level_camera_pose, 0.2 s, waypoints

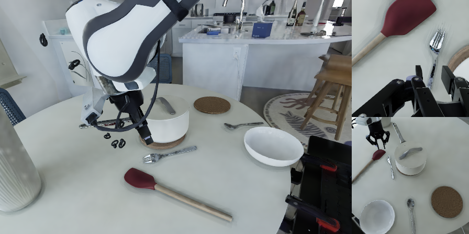R -91 322 430, 24 97 8, -37 1 93, 32. Camera 445, -1 51 86, 100 2 0
R477581358524597508463501593032

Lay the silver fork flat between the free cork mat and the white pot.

R478595363523597508462501592032
